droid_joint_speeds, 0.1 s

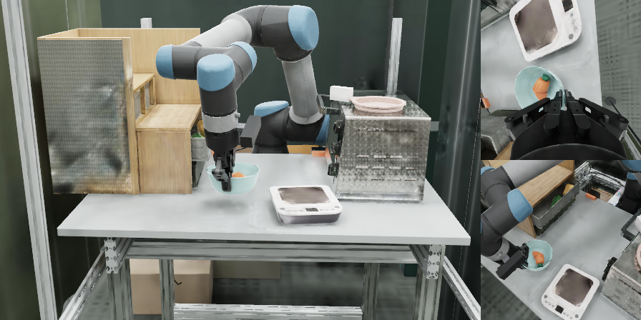R joints -200 -53 61 -81 -93 -98, 671 -108 85, -29 6 -95, 94 -19 -30, 6. Camera 1882 -26 515, -95 -4 -30, -4 100 0

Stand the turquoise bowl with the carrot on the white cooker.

[0.70, -0.01, -0.02, 0.04, 0.19, 0.60, 1.00]
